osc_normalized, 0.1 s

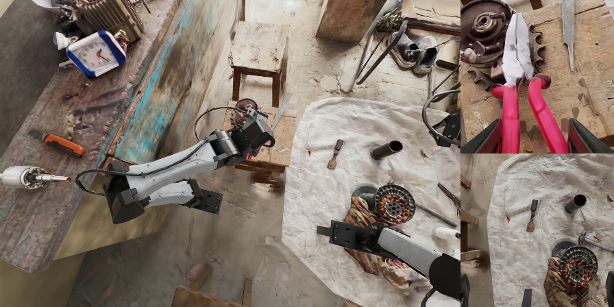R 276 -352 311, 49 -1 -87, 0 -100 2, 98. L 249 137 146, 62 -5 -78, -23 -97 -12, 47. Camera -16 73 786, 27 17 -95, 23 -97 -11

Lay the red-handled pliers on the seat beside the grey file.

[0.000, 0.000, 0.000, 0.000, 0.000, 0.000, -1.00, 0.008, -0.065, -0.065, -0.001, -0.003, -0.025, 0.95]
